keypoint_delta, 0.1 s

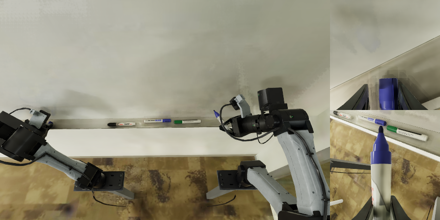R 205 632 285, -62 74 26, 76 49 43, 16. L -605 822 395, 7 71 70, 89 27 -36, 31. Camera 844, -2 87 49, 100 2 0

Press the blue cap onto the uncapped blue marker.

R500500500512508507488492493 L506513498499504494516513489
